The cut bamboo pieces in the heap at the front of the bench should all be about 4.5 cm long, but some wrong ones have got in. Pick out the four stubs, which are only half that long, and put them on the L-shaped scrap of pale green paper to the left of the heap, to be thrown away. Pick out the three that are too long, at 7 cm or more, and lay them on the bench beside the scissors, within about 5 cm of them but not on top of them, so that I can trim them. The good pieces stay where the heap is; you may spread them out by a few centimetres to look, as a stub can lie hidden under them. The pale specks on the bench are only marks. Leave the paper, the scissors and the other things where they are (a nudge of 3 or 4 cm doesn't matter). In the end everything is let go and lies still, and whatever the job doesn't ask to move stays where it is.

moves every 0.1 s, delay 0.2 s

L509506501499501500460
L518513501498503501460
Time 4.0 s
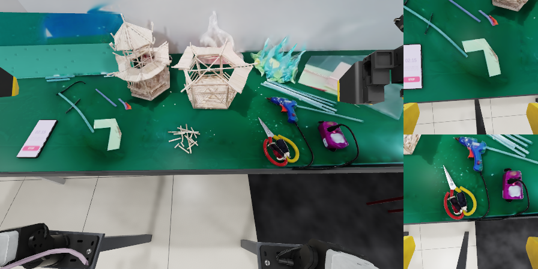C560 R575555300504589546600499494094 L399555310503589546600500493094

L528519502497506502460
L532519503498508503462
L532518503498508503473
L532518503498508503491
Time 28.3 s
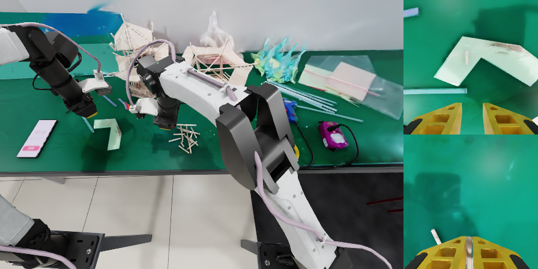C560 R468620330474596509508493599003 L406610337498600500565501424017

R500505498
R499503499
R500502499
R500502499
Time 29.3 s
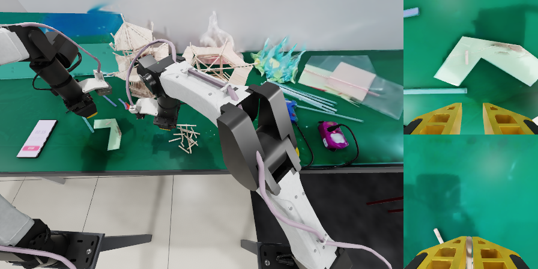C560 R468620329473596508508494599003 L406610337498600500565501424017

R542491504500509501500
R543488505501510501500
R543489504501510501500
R543493502500511501500
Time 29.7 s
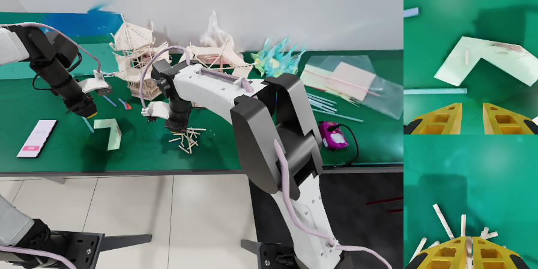C560 R478622328475596507513496599003 L406610337498600500565501424017

R545495500499511500500
R534496501499509500500
R533495502500510500500
R535496501500511501500
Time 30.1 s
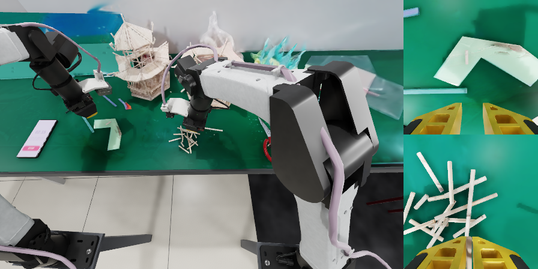C560 R492620328475596510523496597003 L406610337498600500565501424017

R543496500499512500500
R534495503500510501500
R533495503500510501500
R535496502500510501500
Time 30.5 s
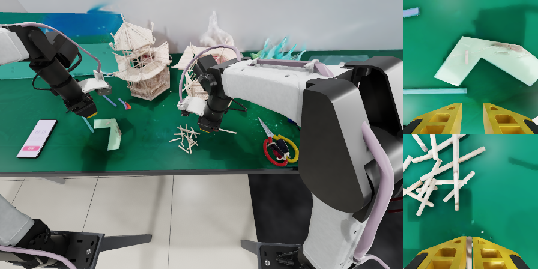C560 R504620327476597511532497595003 L406610337498600500565501424017

R542497501499512500500
R533497503500510500500
R533497504500509500500
R536497505499509500500
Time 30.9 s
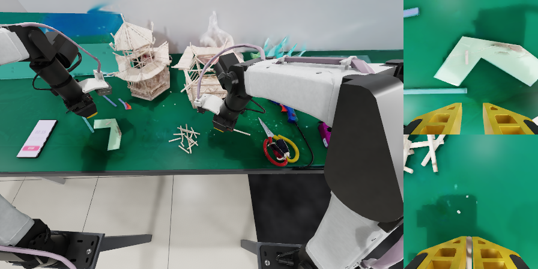C560 R516619327477596513542497591003 L406610337498600500565501424017

R543497506499511500500
R534497504500508500500
R533498504499507500500
R535498506499508500500
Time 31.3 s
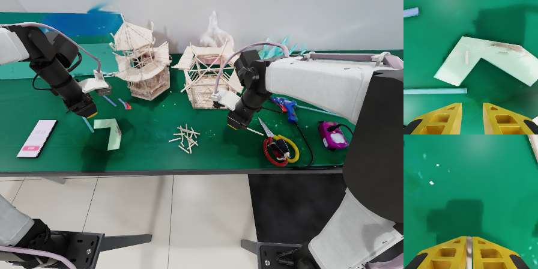C560 R528619329479596515552498586003 L406610337498600500565501424017

R542498509499509500500
R533499507499507500500
R530498510499507500500
R531498515499507500500
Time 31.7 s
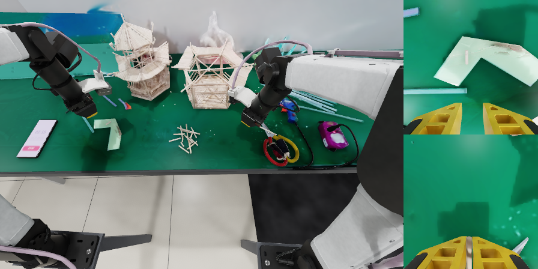C560 R539618331480596517560498580003 L406610337498600500565501424017

R538497521499509500500
R531500520499507500500
R529514517497506500500
R529524516496506500500
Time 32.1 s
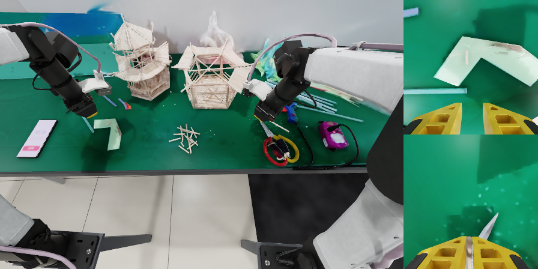C560 R550615335481596520567498574003 L406610337498600500565501424017

R526524514496505500500
R519527511497504500500
R509529509
R504529507
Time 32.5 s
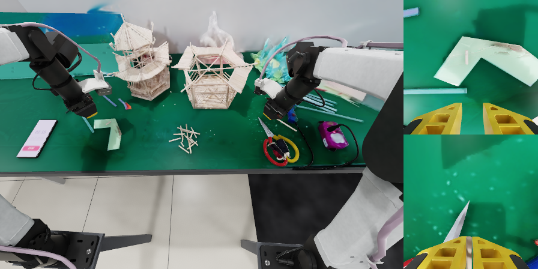C560 R558620338482597519572500569003 L406610337498600500565501424017

R503531499496500500500
R503531494495500500500
R503529494495500500500
R503524494495500500500
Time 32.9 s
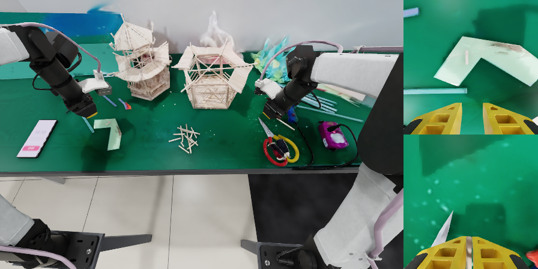C560 R559623342483596523572497569003 L406610337498600500565501424017

R503521495495500500500
R503519495495500500500
R503519495495500500500
R503519495495500500500
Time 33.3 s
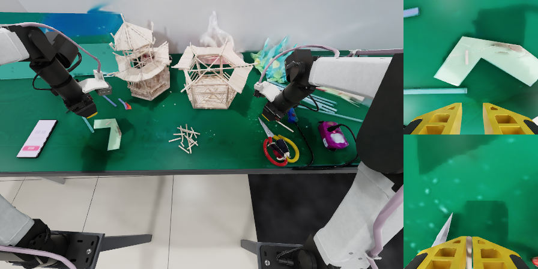C560 R559625342483596523572497569003 L406610337498600500565501424017

R503519495495501500500
R502515496495501500500
R502508497
R501502499499500500514
R501499500500500500512
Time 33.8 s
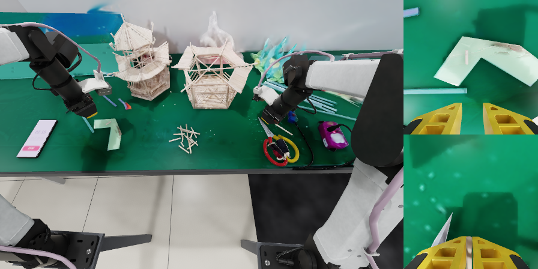C560 R559630340483597519572500569003 L406610337498600500565501424017

R501498500500500500506
hold
hold
R500498501
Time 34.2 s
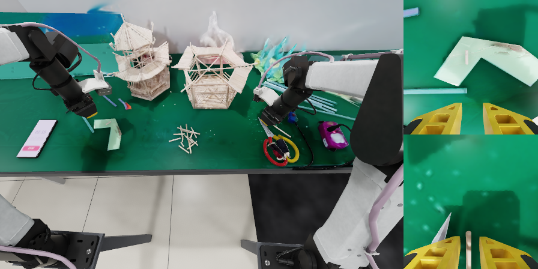C560 R560630340483597518572500569015 L406610337498600500565501424017

R500488504503500500500
R500477507506500500500
R500464510510500500500
R500450513514500500500
R487452507512498499500
